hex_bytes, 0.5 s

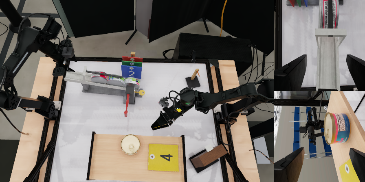R 87 839 200, -81 19 -55, 15 98 11, 59. L -287 819 490, 46 89 -1, -7 2 -100, 50. Camera 1066, 1 92 40, 100 -1 0

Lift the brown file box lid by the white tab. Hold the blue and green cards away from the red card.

6FF7F06EB7428BA7F244F93D77D8918B57C581960D
